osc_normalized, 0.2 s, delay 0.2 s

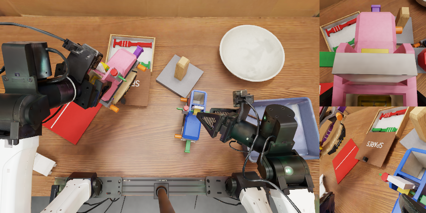R 211 -120 252, 55 71 -44, 36 -68 -64, 66. L 280 176 336, 56 -40 -72, -55 -83 4, 54. Camera 55 23 816, 30 -1 -95, 0 -100 1

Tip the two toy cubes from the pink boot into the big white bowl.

[0.015, 0.006, 0.038, -0.017, -0.091, 0.031, -0.36, 0.002, 0.002, 0.001, 0.004, 0.000, 0.000, 0.73]
